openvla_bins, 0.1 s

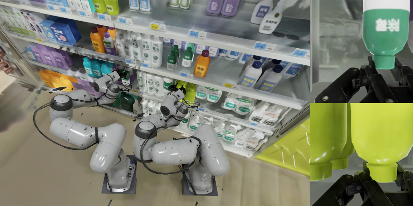R 196 -137 1309, 38 -55 74, -92 -30 25, 42. L -256 -267 1413, 44 -46 77, -88 -38 28, 32. Camera 1140, -1 -60 -80

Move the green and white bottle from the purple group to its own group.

128 128 128 128 128 128 6 128 127 127 128 128 128 0
